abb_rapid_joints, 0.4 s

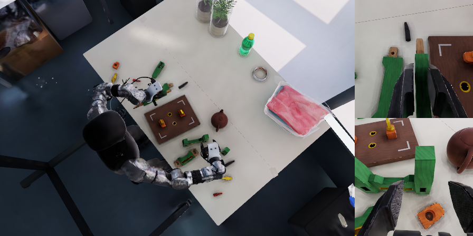R joints -39 -46 4 55 13 -8 87, 335 -219 71, 36 79 -50, 90 -43 -1, 55. L joints -29 50 -22 -31 -95 49 60, 316 117 96, 79 -13 -60, -17 -99 0, 14. Camera 107 -282 1257, 15 21 -97, 79 -61 -1
T_ROB_R: MoveAbsJ [-39.1,-46.4,4.1,55.5,13.3,-8.0,86.5], vmax, fine, tool0;
T_ROB_R: g_MoveTo 55.2;
T_ROB_L: MoveAbsJ [-28.6,49.7,-22.2,-31.1,-94.7,48.6,60.1], vmax, fine, tool0;
T_ROB_L: g_MoveTo 14.1;

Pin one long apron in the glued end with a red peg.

T_ROB_R: MoveAbsJ [-38.3,-43.6,4.8,53.3,12.6,-6.9,83.0], vmax, fine, tool0;
T_ROB_R: g_MoveTo 56.0;
T_ROB_L: g_MoveTo 0.0;
